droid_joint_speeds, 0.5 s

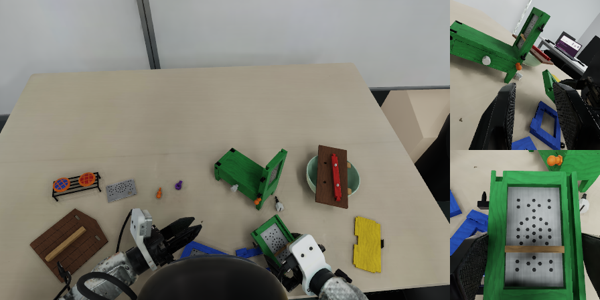R joints 12 -59 9 -39 42 22 1, 249 -136 55, 75 46 -47, 56 -82 10, 72. L joints -19 63 -45 -17 -82 -14 -21, 275 48 118, 57 -82 4, -71 -47 52, 31. Camera 19 2 671, 63 -3 -78, -2 -100 2

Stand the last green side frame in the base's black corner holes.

[-0.22, 0.43, 0.36, 0.39, -0.58, -0.70, 0.17, 0.62, 0.00, 0.00, 0.00, 0.00, 0.00, 0.00, 0.00, 0.64]
